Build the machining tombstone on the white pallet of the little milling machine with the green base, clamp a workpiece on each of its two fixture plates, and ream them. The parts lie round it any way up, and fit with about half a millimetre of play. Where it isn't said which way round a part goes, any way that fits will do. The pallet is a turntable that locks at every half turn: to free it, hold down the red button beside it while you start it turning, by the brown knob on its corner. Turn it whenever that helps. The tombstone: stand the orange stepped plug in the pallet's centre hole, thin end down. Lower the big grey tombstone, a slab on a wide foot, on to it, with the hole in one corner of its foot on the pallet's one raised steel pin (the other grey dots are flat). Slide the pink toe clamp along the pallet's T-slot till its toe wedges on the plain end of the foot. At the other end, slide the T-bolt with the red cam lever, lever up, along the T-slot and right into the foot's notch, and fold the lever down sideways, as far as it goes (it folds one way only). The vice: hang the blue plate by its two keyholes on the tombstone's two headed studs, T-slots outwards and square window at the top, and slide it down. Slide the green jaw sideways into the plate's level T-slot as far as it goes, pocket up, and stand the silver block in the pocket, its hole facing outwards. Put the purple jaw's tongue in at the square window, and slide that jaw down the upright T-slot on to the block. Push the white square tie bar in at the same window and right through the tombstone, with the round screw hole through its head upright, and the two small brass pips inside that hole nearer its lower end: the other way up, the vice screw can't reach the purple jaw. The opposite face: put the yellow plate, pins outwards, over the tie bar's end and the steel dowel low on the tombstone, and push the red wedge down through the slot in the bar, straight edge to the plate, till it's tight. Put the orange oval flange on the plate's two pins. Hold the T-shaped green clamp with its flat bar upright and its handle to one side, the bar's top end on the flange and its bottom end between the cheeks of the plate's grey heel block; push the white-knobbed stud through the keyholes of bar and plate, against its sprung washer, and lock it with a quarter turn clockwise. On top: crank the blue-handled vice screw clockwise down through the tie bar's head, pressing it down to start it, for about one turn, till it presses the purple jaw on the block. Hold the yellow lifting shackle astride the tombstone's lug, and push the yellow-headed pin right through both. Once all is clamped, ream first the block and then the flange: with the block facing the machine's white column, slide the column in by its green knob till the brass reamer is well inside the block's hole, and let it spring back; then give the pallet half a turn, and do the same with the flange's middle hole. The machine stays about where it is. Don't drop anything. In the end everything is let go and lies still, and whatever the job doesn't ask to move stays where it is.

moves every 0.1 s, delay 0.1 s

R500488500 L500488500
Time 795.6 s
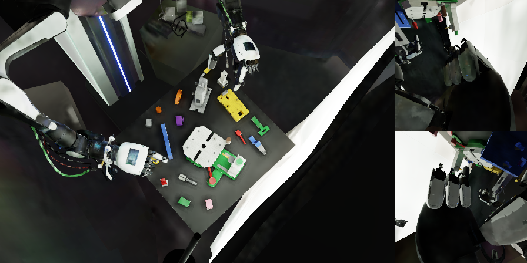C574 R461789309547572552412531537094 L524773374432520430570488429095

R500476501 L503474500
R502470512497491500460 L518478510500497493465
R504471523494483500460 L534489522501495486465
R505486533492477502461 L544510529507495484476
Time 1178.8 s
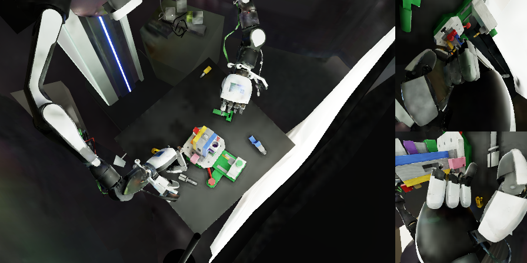C574 R487800295523597488457499410043 L522787356428569491502489401000

L500500500500500500500
L496497501502496507500
L498498500501498503500
hold
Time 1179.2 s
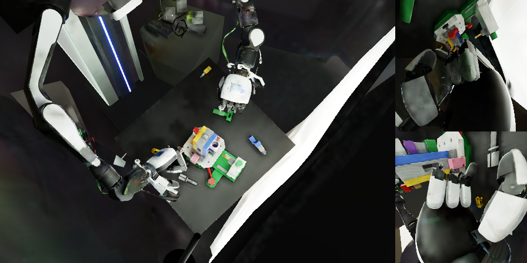C574 R487800295523597488457499410043 L521786356425565491505492400000

L502499499
L502499499
L502499499
L500502499500501495538
L498505500501502490538
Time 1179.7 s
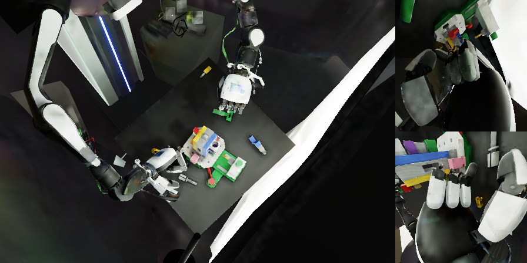C574 R487800295523597488457499410043 L521786356426566491505492400002

L494504500501502486531
L493502500501503485519
L493501500501503483511
L495502500500503481508
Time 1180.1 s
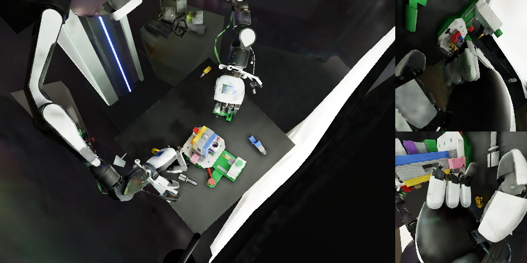C574 R487800295523597488457499410043 L520788356440580494500493400029

L494501501500504478506
L493501502500505477505
L492500500499506474505
L491501500498506473500
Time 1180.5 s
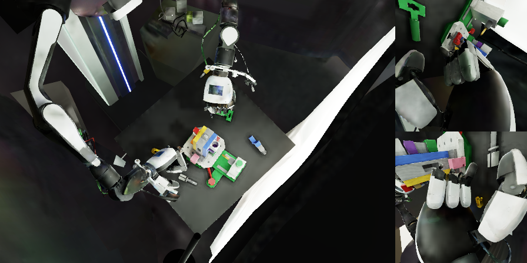C574 R487800295523597488457499410043 L519789356468595497491494401031

L490502501498506473500
L489503501498506472500
L488502500497507472500
L487503500496507474500
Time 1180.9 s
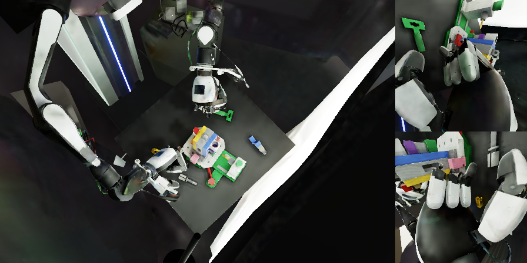C574 R487800295523597488457499410043 L519789357508599494482495402032

L488505501495506474500
L488507501495506473500
L489514500495505475500
L490521499495504479500
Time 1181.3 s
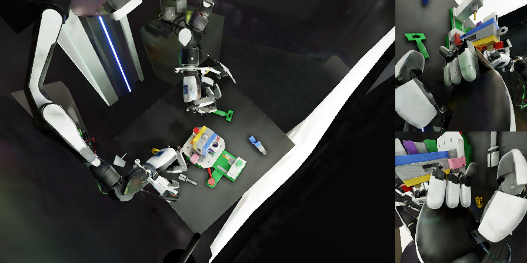C574 R487800295523597488457499410043 L516791357549586484472498404032

L495527497498502488500
L501529497500500495500
L503518497
L502506498
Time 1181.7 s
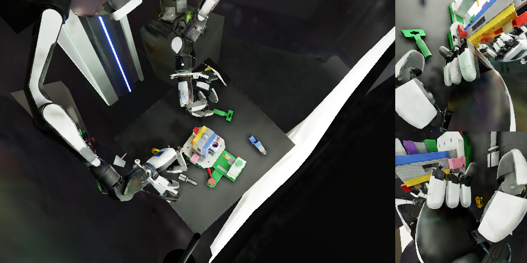C574 R487800295523597488457499410043 L515800357557580481470500405032

hold
hold
hold
L503507499
L506512499500499501500
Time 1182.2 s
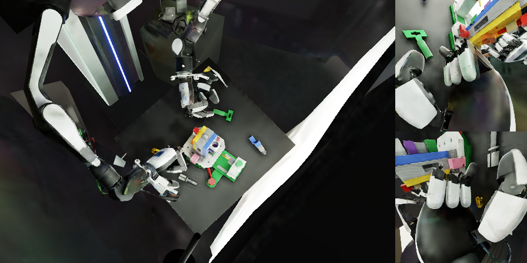C574 R487800295523597488457499410043 L516801356558579481470499405032

L505512500
L504511500
L502510499
L503509499
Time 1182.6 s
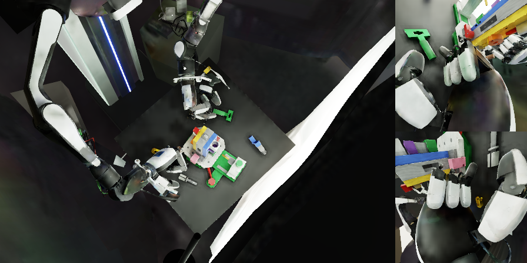C574 R487800295523597488457499410043 L518805356558580482471499404032

L503508499
L502507499501500500500
L501507500501500500488
L500505500501500500488
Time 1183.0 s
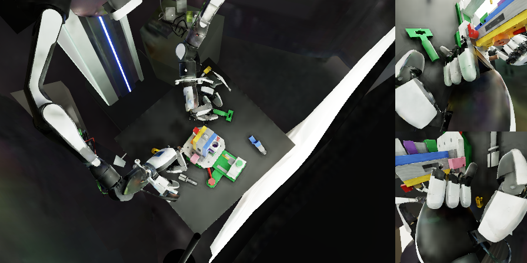C574 R487800295523597488457499410043 L519807356558580482471499404032

L499505500501500500471
L499504500500500500475
L498504500500500500488
L499503501500500500491
